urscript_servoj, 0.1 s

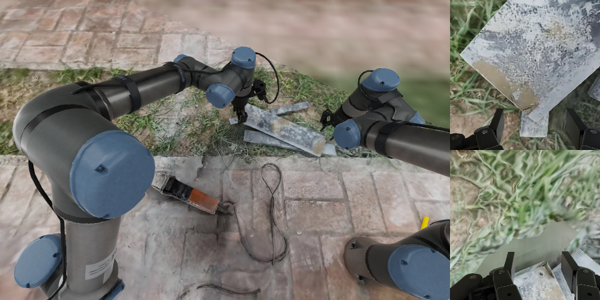R joints -67 -100 -123 -46 90 74, 476 -415 40, 0 0 -100, -79 -61 0, 49. L joints -122 -132 -73 -64 90 39, 556 -30 39, 0 0 -100, -95 -30 0, 64. Camera 72 11 744, 41 2 -91, 3 -100 -1
servoj([-1.1680, -1.7525, -2.1507, -0.8029, 1.5700, 1.2999]) # right
rq_move(112) # right
servoj([-2.1338, -2.3067, -1.2809, -1.1192, 1.5740, 0.6867]) # left
rq_move(68) # left

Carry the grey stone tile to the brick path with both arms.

servoj([-1.1691, -1.7525, -2.1554, -0.7997, 1.5699, 1.2982]) # right
rq_move(113) # right
servoj([-2.1345, -2.3103, -1.2823, -1.1179, 1.5739, 0.6853]) # left
rq_move(67) # left
